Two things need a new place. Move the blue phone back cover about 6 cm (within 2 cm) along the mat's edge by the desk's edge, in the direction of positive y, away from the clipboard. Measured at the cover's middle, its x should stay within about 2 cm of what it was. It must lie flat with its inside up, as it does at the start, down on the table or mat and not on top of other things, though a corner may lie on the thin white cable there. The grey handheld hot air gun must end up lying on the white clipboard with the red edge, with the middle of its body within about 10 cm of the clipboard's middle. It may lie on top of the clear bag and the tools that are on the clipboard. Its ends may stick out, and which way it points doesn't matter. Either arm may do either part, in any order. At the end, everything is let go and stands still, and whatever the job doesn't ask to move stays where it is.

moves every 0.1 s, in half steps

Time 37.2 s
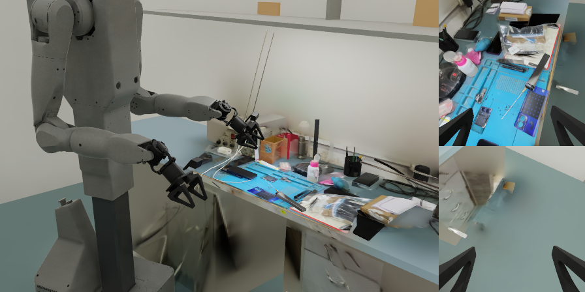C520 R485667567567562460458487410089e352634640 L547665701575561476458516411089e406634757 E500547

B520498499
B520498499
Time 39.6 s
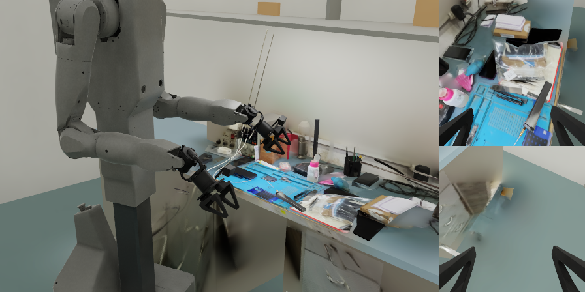C520 R511667551567562459457487411089e379634625 L574665684575561475457516411089e434634741 E500547

B520498499
B520498499
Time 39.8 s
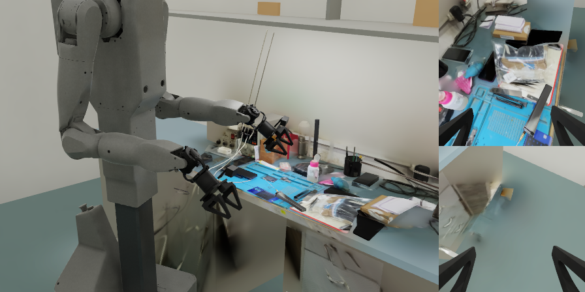C520 R513667549567562459457487411089e381634624 L576665682575561475457516411089e436634740 E500547

B520498499
B520498499
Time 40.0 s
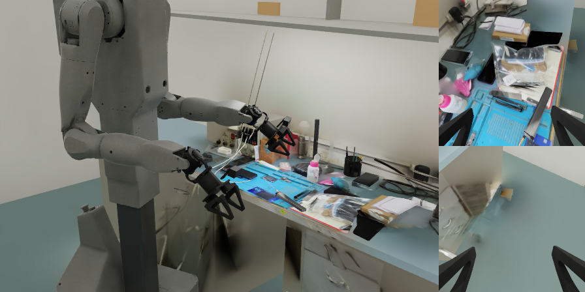C520 R515667548567562459457487411089e383634623 L578665681575561475457516411089e438634739 E500547

B520498499
B520498499
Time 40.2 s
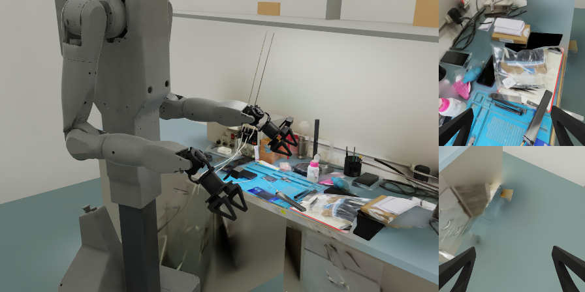C520 R517667547567562459457487411089e385634621 L580665680575561475457516411089e440634737 E500547

B520498499
B520498499
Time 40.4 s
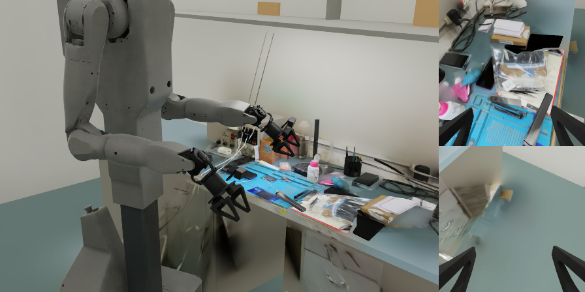C520 R519667545567562459457487411089e387634620 L583665678575561475457516411089e443634736 E500547

B520498499
B520498499
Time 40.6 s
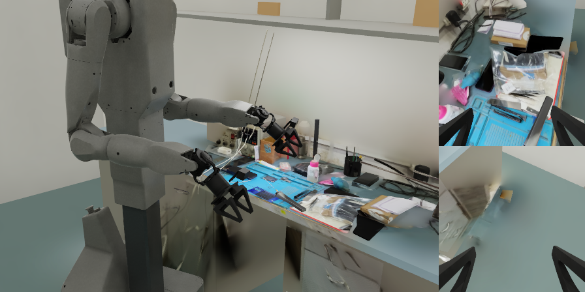C520 R521667544567562459457487411089e390634619 L585665677575561475457516411089e445634735 E500547

B520498499
B520498499
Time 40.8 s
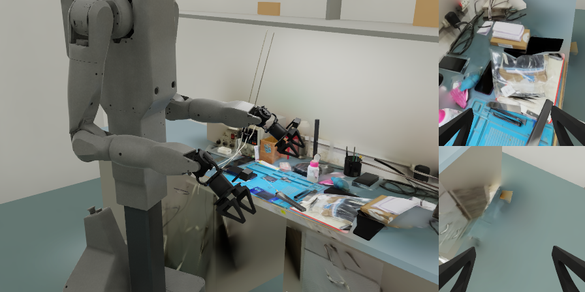C520 R523667543567562459457487411089e392634618 L587665675575561474457516411089e447634734 E500547

B520498499
B520498499
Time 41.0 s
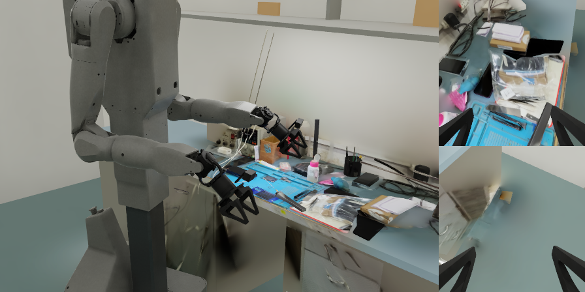C520 R525667541566562459457487411089e394634616 L589665674575561474456516411089e449634732 E500547

B520498499
B520498499
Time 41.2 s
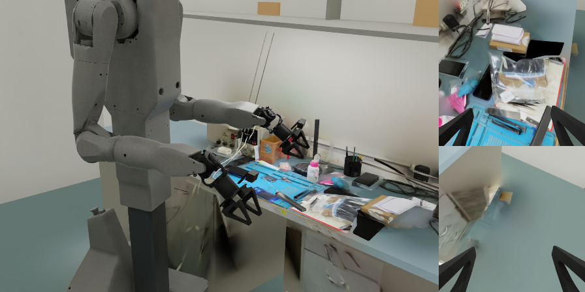C520 R527667540566562458456487411089e396634615 L591665673575561474456516411089e452634731 E500547

B520498499
B520498499
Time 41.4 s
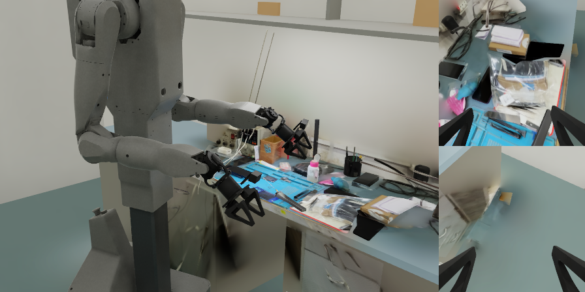C520 R530667539566562458456487411089e398634614 L594665671575561474456516411089e454634730 E500547

B520498499
B520498499
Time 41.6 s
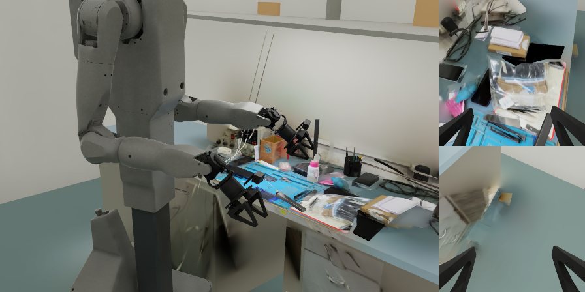C520 R531667538566562458456487411089e400634613 L595665670575561474456516411089e456634729 E500547

B520498499
B520498499
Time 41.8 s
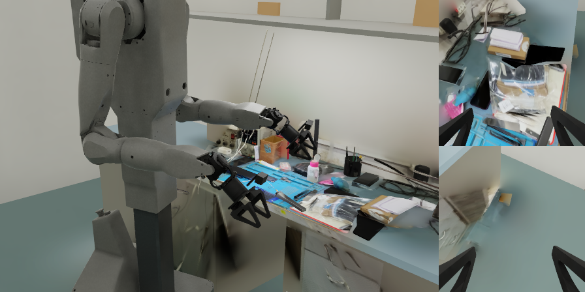C520 R534667536566562458456487411089e403634611 L598665668575561474456516412089e458634727 E500547

B520498499
B515498499
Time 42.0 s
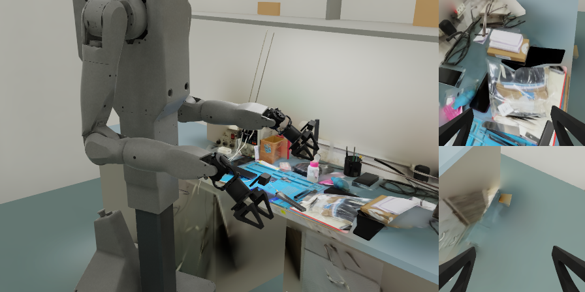C520 R536667535566562458456487411089e405634610 L600665667575561474456516412089e460634726 E500547

B511498500
B506499500
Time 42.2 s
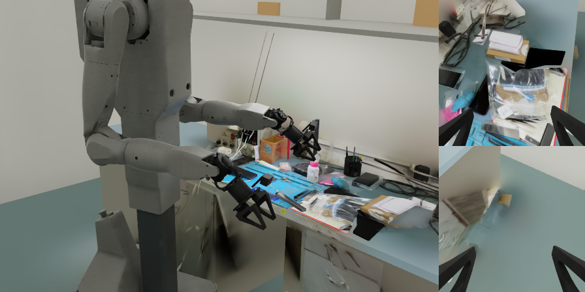C520 R537667534566562458456487411089e406634609 L601665666575561474456516412089e462634725 E500547

hold
hold
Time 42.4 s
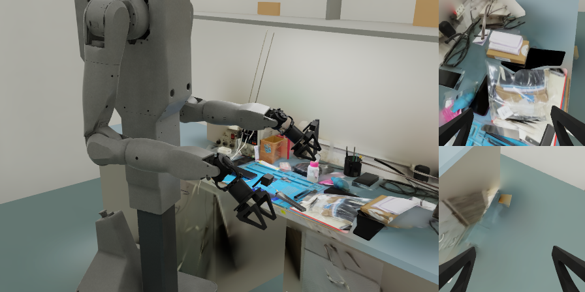C520 R537667534566562458456487411089e406634609 L602665666575561474456516412089e462634725 E500547

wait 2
L488512503502506504500
L477526507503510510500
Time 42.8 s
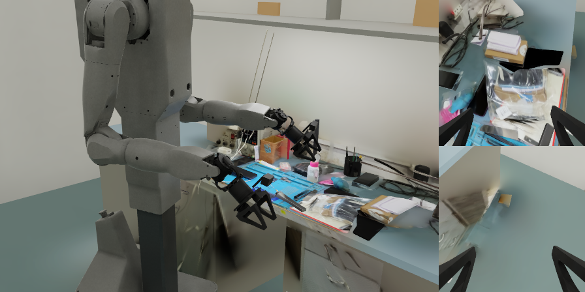C520 R537667534566562458456487411089e406634609 L601666665573562472454515413089e462634726 E500547

L460546519507518514492
L448562525509522518492
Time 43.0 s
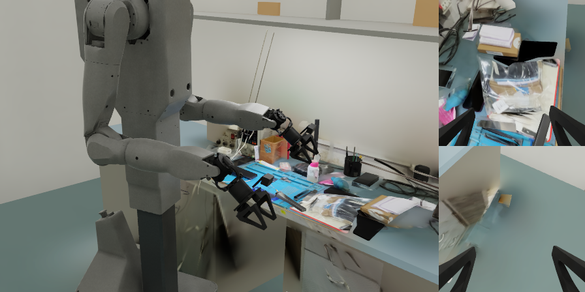C520 R537667534566562458456487411089e406634609 L598668666569565469449515415086e462633729 E500547

L440570532511524522490
L440570532511524522494
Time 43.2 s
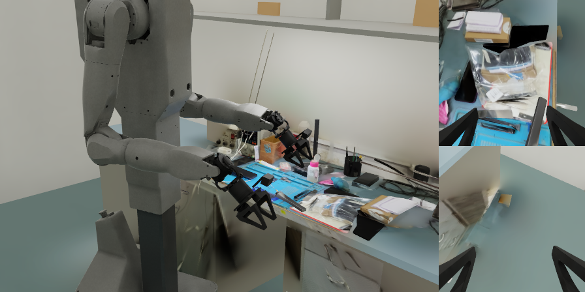C520 R537667534566562458456487411089e406634609 L592675668562571465441513420079e462632737 E500547

L440570532511526522491
L441572533511526522494
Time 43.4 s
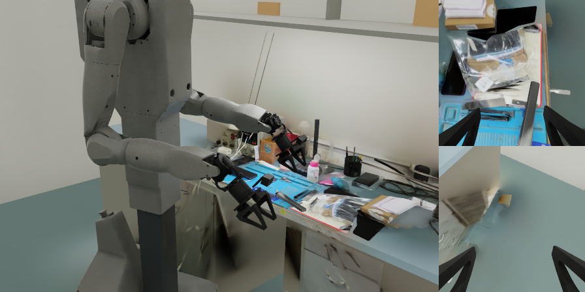C520 R537667534566562458456487411089e406634609 L586681670552576462432510427072e463630744 E500547

L445568534510524520491
L451562531510522520494
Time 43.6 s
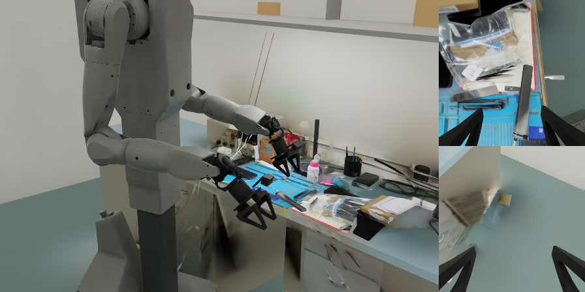C520 R537667534566562458456487411089e406634609 L578690673541582460424506435065e465628751 E500547

L459550525508520516494
L466542521506516513500
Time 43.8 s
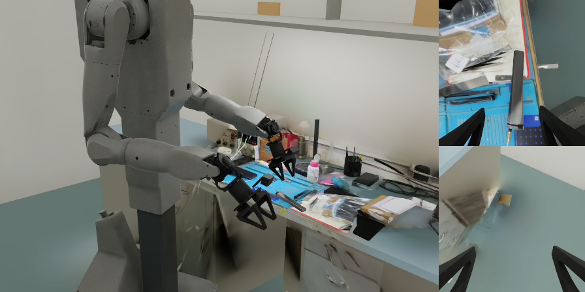C520 R537667534566562458456487411089e406634609 L574695675533585459420503441061e467626755 E500547

L477530518504510509500
L484520512503508505500
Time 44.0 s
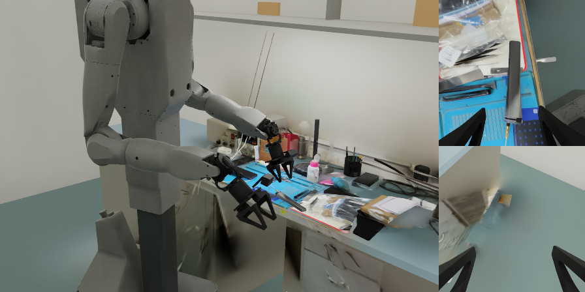C520 R537667534566562458456487411089e406634609 L572698676529587459418501443061e468625757 E500547

L494510505
L499504503
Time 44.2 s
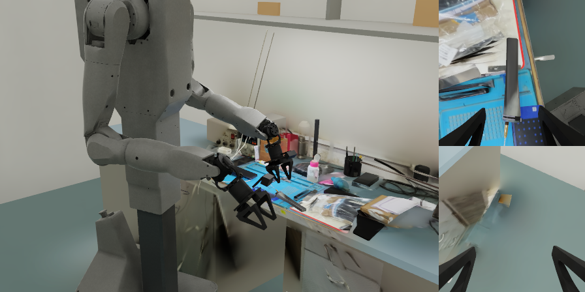C520 R537667534566562458456487411089e406634609 L571699676528587459417501444061e468625758 E500547

hold
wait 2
L510524488501502502500
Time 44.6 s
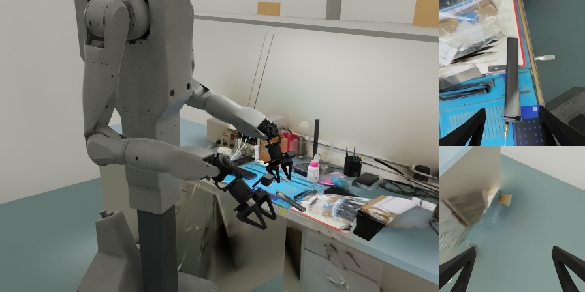C520 R537667534566562458456487411089e406634609 L571700677528587459417500445061e469625757 E500547

L522550476501504502500
L528558471500504500500
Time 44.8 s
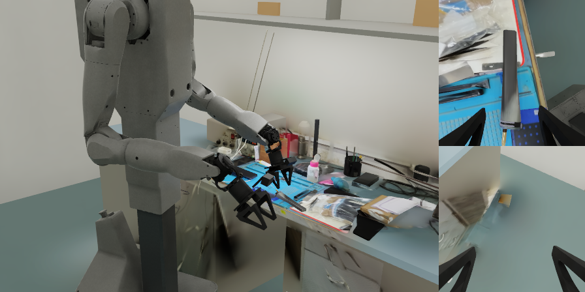C520 R537667534566562458456487411089e406634609 L571707675525588459416499446061e471626755 E500547

L528528475
L517524480
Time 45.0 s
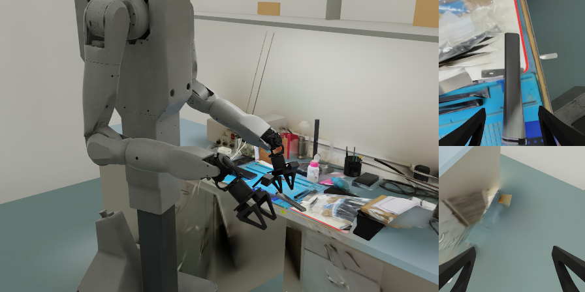C520 R537667534566562458456487411089e406634609 L573709674526588459416500446061e473626752 E500547

L513530485
L508534489
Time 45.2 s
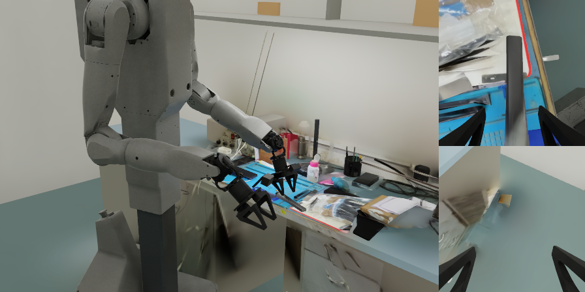C520 R537667534566562458456487411089e406634609 L575711672526587458415500447061e475627750 E500547

L505526488
L506518490500502500500
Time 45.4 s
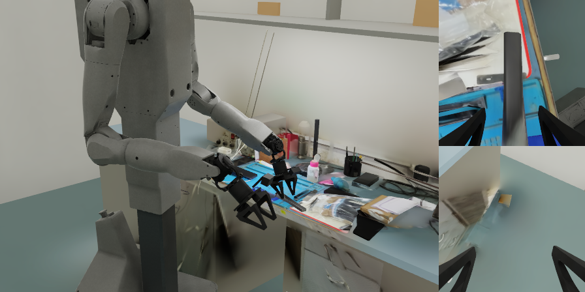C520 R537667534566562458456487411089e406634609 L575715672526587458415499447061e476628748 E500547

L509514491
L507512492
